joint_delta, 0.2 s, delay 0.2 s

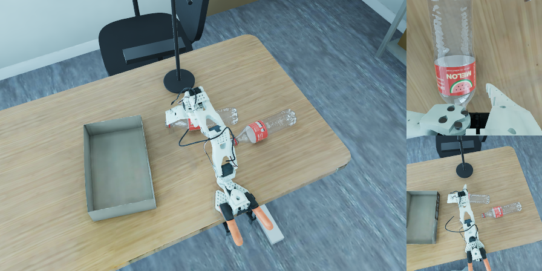R joints 1 25 -32 94 -16, 254 -9 78, 6 -3 -100, -94 33 -7, 99. Camera -386 282 1008, 51 -25 -82, -45 -89 0

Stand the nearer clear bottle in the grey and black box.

R506617524390510501
